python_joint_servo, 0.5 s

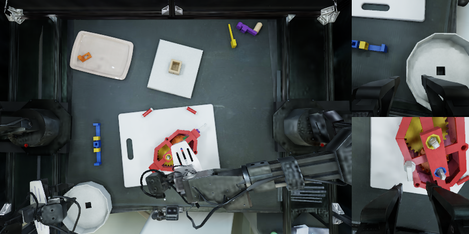R joints 14 17 -2 -1 75 -5, -106 -53 125, 1 -2 -100, 94 34 0, 34. L joints -77 -12 48 29 56 -105, -215 333 83, 6 -40 -92, -99 -17 1, 36. Camera 15 -8 701, 3 -1 -100, 0 -100 1
right.servo_j([0.240, 0.296, -0.037, -0.010, 1.308, -0.080])
right.gripper.move(0.034)
left.servo_j([-1.340, -0.202, 0.830, 0.508, 0.971, -1.826])
left.gripper.move(0.036)

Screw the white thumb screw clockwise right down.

right.servo_j([0.252, 0.328, -0.029, -0.010, 1.252, -0.114])
left.gripper.move(0.037)
